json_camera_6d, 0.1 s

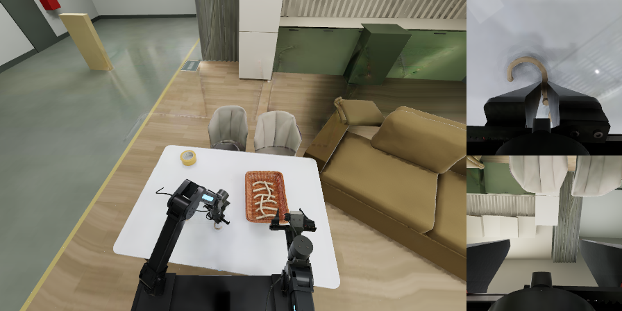R 231 229 766, 9 -66 75, -100 -3 9, 86. L -94 371 1055, 0 67 74, -79 -45 42, 7. Camera 1052, -1 -66 -75
{"right": {"position": [0.231, 0.229, 0.766], "rotation": [0.035, 0.753, 0.657, -0.996, -0.030, 0.088], "gripper": 0.086}, "left": {"position": [-0.094, 0.371, 1.055], "rotation": [-0.616, 0.586, -0.526, -0.788, -0.455, 0.416], "gripper": 0.007}}

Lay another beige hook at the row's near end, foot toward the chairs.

{"right": {"position": [0.231, 0.229, 0.766], "rotation": [0.035, 0.753, 0.657, -0.996, -0.030, 0.088], "gripper": 0.086}, "left": {"position": [-0.094, 0.371, 1.055], "rotation": [-0.621, 0.583, -0.524, -0.783, -0.459, 0.419], "gripper": 0.022}}
